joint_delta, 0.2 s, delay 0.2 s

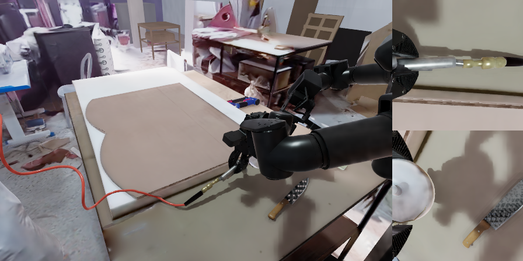R joints -67 -39 79 -118 49 -33 53, 348 58 140, 19 51 -84, -49 79 37, 91. L joints -78 40 -101 -120 159 -69 75, 437 162 83, 20 13 -97, 95 -28 15, 21. Camera 129 820 716, 52 -67 -53, -79 -61 0

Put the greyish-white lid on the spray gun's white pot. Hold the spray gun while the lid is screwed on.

R564482475455454660562495 L499500499500503500498479
